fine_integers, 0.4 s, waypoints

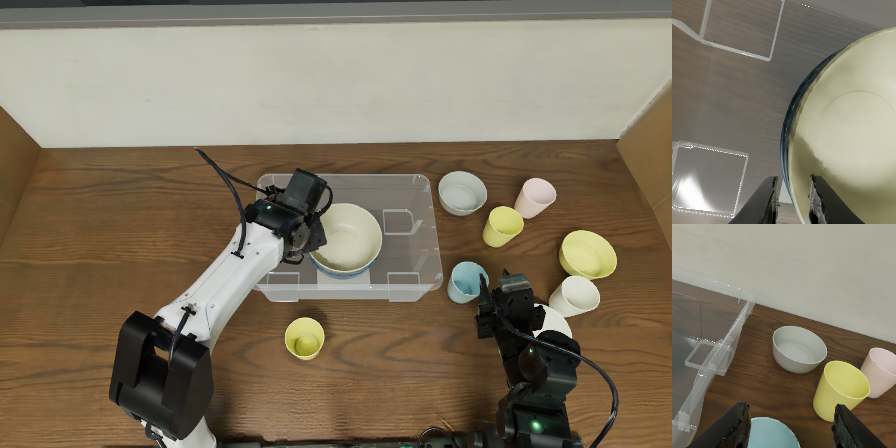R 273 -268 224, 98 2 -20, 7 -96 27, 36. L 398 71 144, 39 -8 -92, 22 -96 17, 17. Camera 21 20 883, 49 -2 -87, -3 -100 1
27346,-26820,22419,22856,3422,18812,3625,39835,7111,14409,29303,3743,5810,1704

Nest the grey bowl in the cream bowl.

35049,-27238,20906,24898,7601,16015,3576,37218,12546,21067,28369,376,8482,1800
